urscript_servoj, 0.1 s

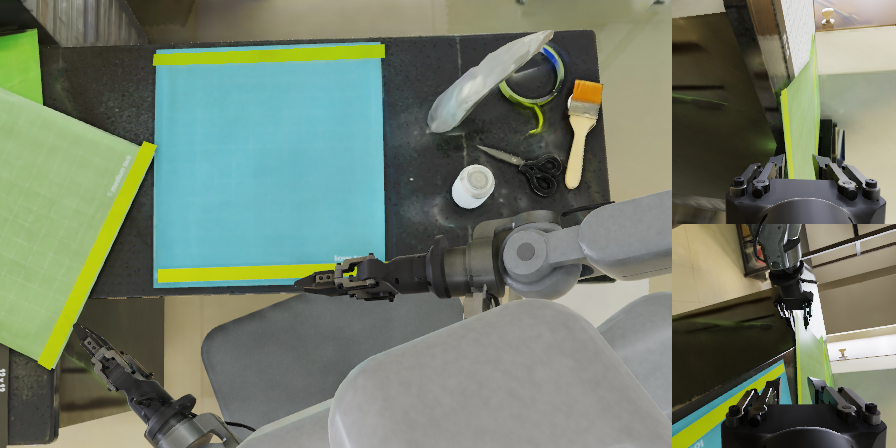R joints 1 13 -94 133 -41 -2 12, 229 16 111, 28 89 -36, 28 28 92, 32. L joints 113 -78 -26 -115 -110 -31 20, 293 333 26, 88 43 -21, 19 9 98, 33. Camera 120 19 1215, 15 -6 -99, -37 -93 0
servoj([0.0120, 0.2330, -1.6346, 2.3186, -0.7106, -0.0385, 0.2164]) # right
rq_move(163) # right
servoj([1.9670, -1.3549, -0.4495, -2.0069, -1.9227, -0.5475, 0.3547]) # left
rq_move(159) # left

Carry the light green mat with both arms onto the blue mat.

servoj([-0.1395, 0.3164, -1.7106, 2.2385, -0.8654, -0.1983, 0.4061]) # right
rq_move(164) # right
servoj([1.9663, -1.3566, -0.4493, -2.0074, -1.9215, -0.5460, 0.3538]) # left
rq_move(163) # left
